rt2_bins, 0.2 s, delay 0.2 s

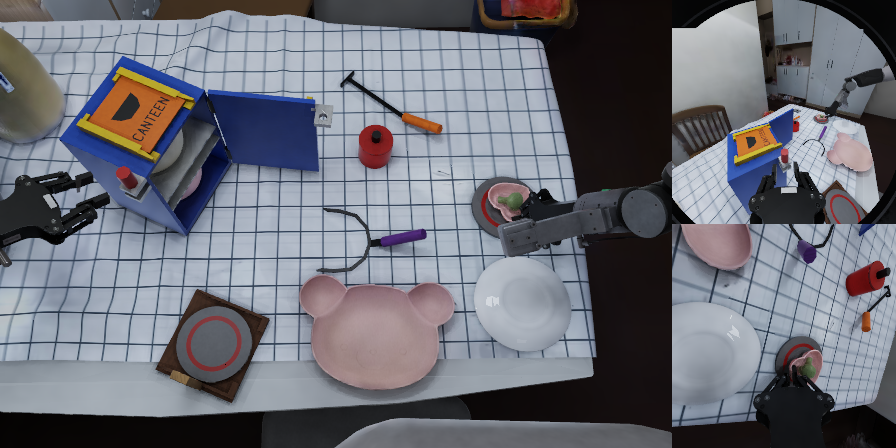R 446 -231 30, 30 33 -89, 90 21 38, 4. L 404 368 252, 57 -73 -38, -78 -62 0, 32. Camera 116 73 856, 37 -1 -93, -1 -100 0

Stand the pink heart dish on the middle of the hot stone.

0 127 129 147 128 129 128 255 128 128 128 128 128 128 132
